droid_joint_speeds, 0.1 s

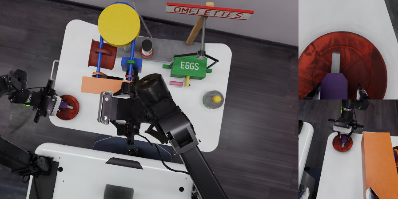R joints 40 98 104 -62 -38 -44, 256 33 356, -5 75 -65, 100 7 0, 61. L joints 24 116 52 -49 33 132, 228 302 25, -12 -64 -76, -98 18 0, 40. Camera 262 -67 999, 5 1 -100, 16 -99 0

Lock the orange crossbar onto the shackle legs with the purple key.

[-0.01, 0.01, 0.01, -0.01, 0.00, 0.00, 0.32, 0.04, -0.10, 0.06, -0.18, -0.02, 0.04, 0.54]
